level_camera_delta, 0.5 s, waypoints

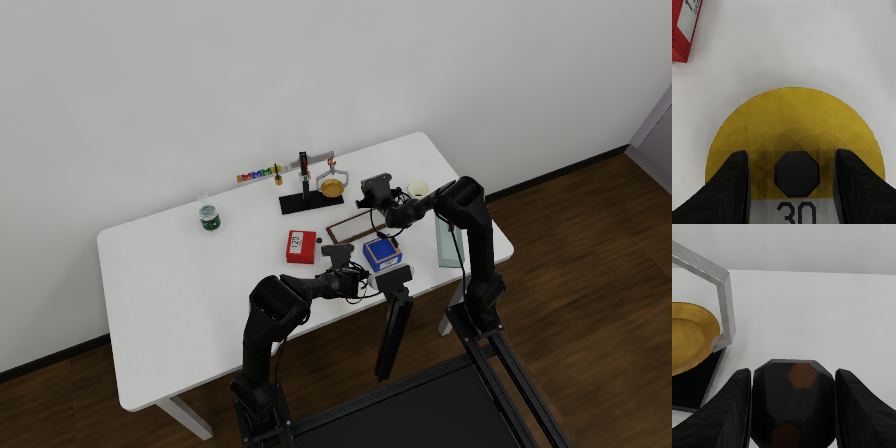R 106 1077 904, -31 43 85, 93 -4 36, 33. L 12 1108 618, -6 82 58, 99 0 10, 35. Camera 1181, 0 81 58, 100 0 0

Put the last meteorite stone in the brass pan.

R415495495496512503489 L502477485500500500501
